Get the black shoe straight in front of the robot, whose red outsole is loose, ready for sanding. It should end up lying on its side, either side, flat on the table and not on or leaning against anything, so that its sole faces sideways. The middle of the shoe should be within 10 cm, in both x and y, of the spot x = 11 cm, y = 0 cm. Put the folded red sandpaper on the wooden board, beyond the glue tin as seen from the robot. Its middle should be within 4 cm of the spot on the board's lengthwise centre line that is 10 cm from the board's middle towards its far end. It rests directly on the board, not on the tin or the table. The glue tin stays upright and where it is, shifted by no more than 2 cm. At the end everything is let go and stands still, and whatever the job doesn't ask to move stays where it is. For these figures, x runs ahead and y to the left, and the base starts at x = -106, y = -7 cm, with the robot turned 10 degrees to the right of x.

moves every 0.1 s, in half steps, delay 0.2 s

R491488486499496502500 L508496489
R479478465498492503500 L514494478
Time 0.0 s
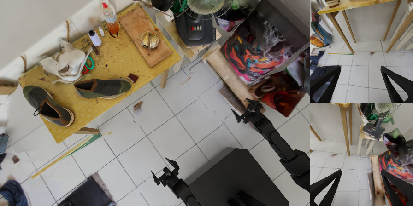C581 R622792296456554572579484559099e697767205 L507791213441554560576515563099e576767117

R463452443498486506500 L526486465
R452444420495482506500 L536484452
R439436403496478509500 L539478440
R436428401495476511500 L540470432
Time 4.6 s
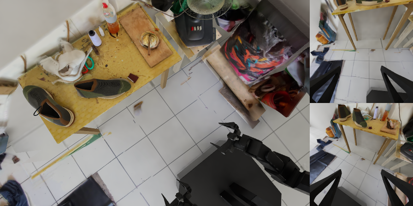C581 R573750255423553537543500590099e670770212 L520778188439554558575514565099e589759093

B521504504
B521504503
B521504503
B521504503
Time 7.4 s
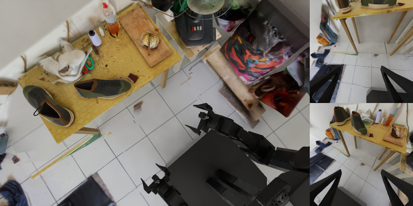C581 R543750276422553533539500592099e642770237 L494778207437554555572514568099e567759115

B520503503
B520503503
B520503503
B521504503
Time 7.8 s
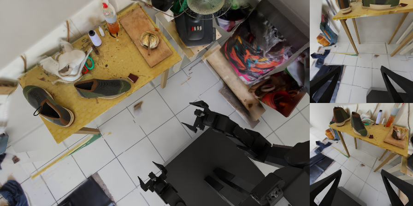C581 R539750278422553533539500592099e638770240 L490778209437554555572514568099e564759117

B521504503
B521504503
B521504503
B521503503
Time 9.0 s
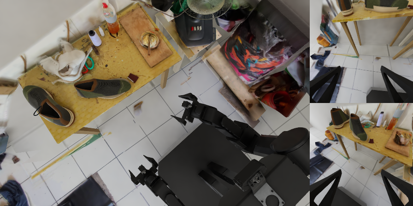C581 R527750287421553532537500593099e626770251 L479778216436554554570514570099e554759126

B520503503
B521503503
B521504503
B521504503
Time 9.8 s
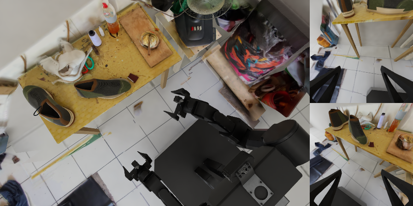C581 R517750293421553531536500593099e617770258 L471778222435554553569514570099e547759133

B521503503
B521503503
B521504503
B521504504
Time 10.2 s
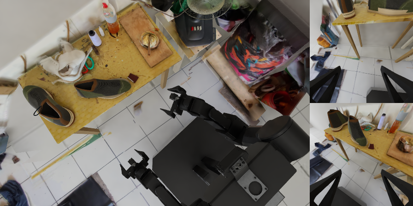C581 R514750295420553530535500594099e614770261 L467778224435554553569514571099e544759135

B521504504
B521503503
B520503503
B520503503
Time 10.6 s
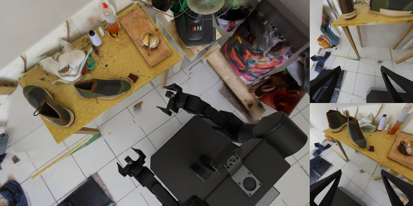C581 R508750298420553529535500594099e609770264 L463778226434554552569514571099e540759138

B520503503
B521503503
B521504503
B521504503
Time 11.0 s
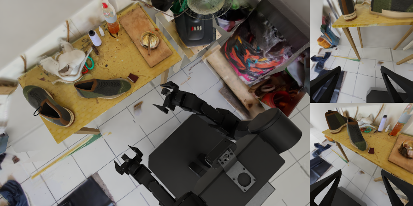C581 R504750301420553529534500594099e605770268 L459778229434554552568514572099e536759141

B521504503
B521503503
B521503503
B521503503
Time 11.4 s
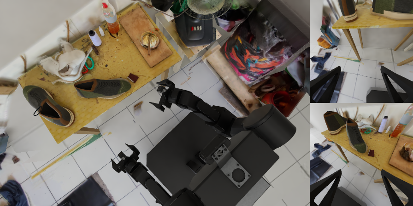C581 R500750303420553529533500594099e601770271 L455778231434554551568514572099e533759144

B521503503
B521504503
B521504503
B521504503
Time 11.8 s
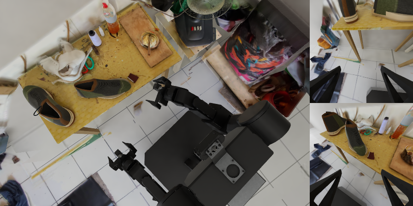C581 R495750306420553528533500594099e596770274 L451778234433554551567514573099e529759147

B521503504
B521503504
B521503503
B521503503
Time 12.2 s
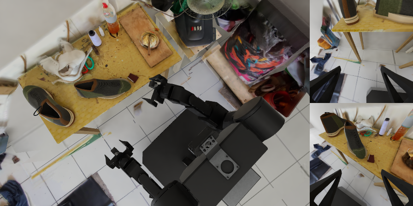C581 R491750308420553528532500595099e593770277 L447778236433554551567514573099e526759149

B521503503
B521503503
B520504503
B520504503
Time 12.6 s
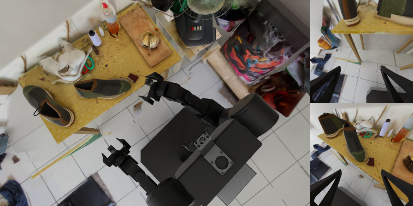C581 R487750311419553527532500595099e588770280 L443778238433554550566514573099e523759152

B520504503
B521503503
B521503503
B521503503
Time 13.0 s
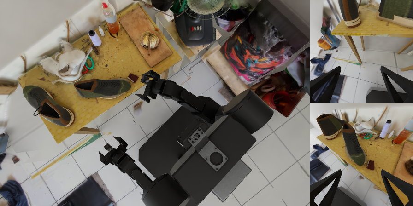C581 R482750314419553527531500595099e584770284 L439778240432554550566514574099e519759155

B521503503
B521503503
B521503504
B516503502
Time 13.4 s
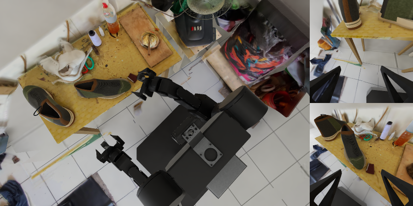C581 R477750316419553526530500595099e579770287 L435778243432554549565514574099e515759158

B511502501
B506502501
hold
hold
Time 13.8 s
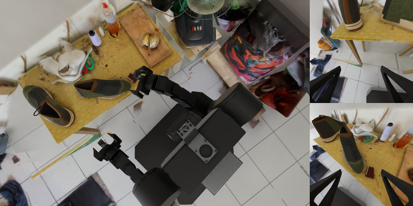C581 R474750318419552526530500595099e576770290 L431778245432554549565514575099e513759160

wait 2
R472496494500492500500
R442492489503482500500
R421486490504478501500
R444498494501484499500
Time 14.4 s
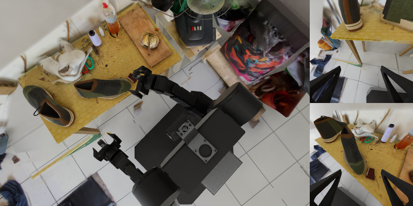C581 R473749318418552525529500596099e575769290 L431778245432554549565514575099e512759160

R444502488499484499500e458486543
R431500484499480499500e450480549
R422494489504478499500
R445500498501486499500
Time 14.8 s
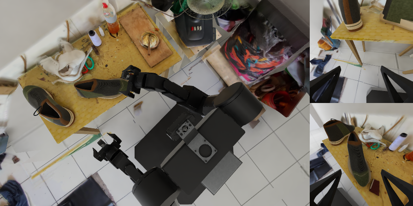C581 R461747316415551514516498599099e566767299 L431778245432554549565514575099e512759160

R456508492500488497500
R458506488500488497500
R456498490500488500500e467480532
R462496490499490501500e471480531
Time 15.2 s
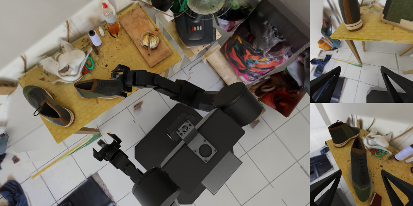C581 R449745315414551505503495600099e556763307 L431778245432554549565514575099e512759160

R472504494500492497500
R482510501501494496500
R483508500501494496500
R484506498
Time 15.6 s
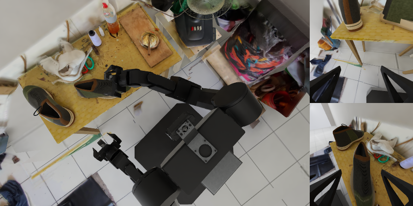C581 R442743313413549499497495600099e551760312 L431778245432554549565514575099e512759160

R483506500500496500500
R482504496500494500500
R487506496e491488520
R492504497e494490517
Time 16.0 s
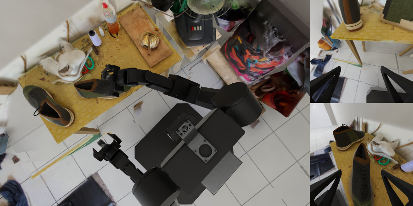C581 R439743313413549497494494600099e549759314 L431778245432554549565514575099e512759160

R499508501
R500510506
R500508503
R500508503
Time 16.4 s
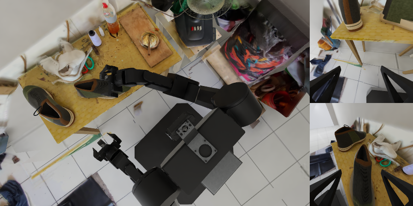C581 R438743312413549496492494600099e548757316 L431778245432554549565514575099e512758160

R500506503
R500504503
hold
hold
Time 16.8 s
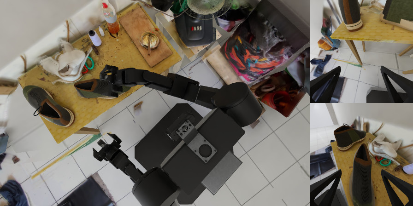C581 R438744312413550496492495600099e548757317 L431778245432554549565514575099e512758160

hold
R472510502499490490500
R443520505497482480500
R449514513500488483500
R458532499497494489500
R461554480494492489500
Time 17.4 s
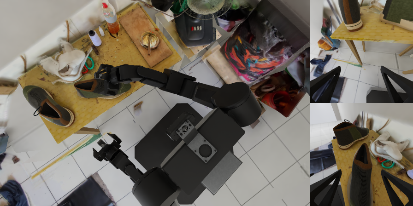C581 R432745315418556490485495599099e543753321 L431778245432554549565514575099e512758160

R461560480495492486500e467480504
R466540488497496491500e473480507
R475530491
R485536490
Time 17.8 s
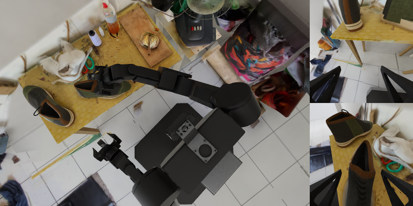C581 R426754314423561485480499598099e538749323 L431778245432554549565514575099e512758160

R486530483499500496500
R488522481
R486516480e489492500
R487516484499498499500e490490504
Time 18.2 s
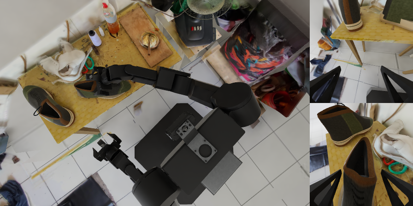C581 R423759314424563485480500598099e536747324 L431778245432554549565514575099e512758160

R490514490
R493512498
R493514493
R494508491
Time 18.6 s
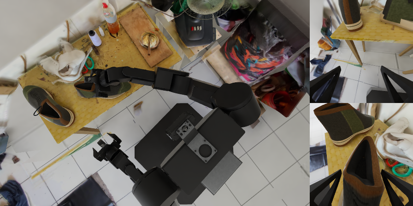C581 R421762313424563485480500598099e534746324 L431778245432554549565514575099e512758160

R497504491
R497502491
R497502491
R497500491
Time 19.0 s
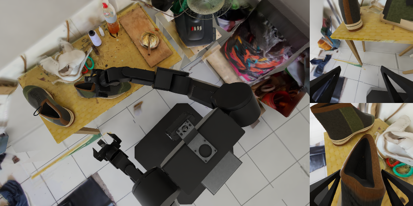C581 R421763313424564484480501598099e534746324 L431778245432554549565514575099e512758160

R497502491
R497500491
R497500491
R497500491
R497500491
R497500491
R499500493
R499500493
R497500494
R497498494
R499500496
R499500496
R499500496
R499500496
R499500496
R499498496
R499498496
R499498496
R499498496500498500460
R499498496500498500460
R499502499499500499462
R501502501501500499465
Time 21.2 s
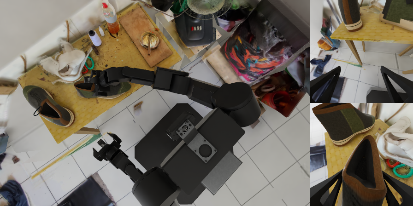C581 R420763312424563484480500598085e534746324 L431778245432554549565514575099e512758160

R500502503501502499465
R501502501500500500465
hold
R503504503
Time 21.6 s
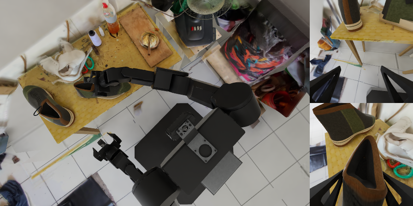C581 R420763312424564484480501598084e533746324 L431778245432554549565514575099e512758160

R503504503
R503502503
R503502503
R503502503
R503502503
R503502503
R503502503
R503502503
hold
R501458501513496510490
R501412499522492520490
R503414497529488527490
R497422500534486532490
R500446506535486525490
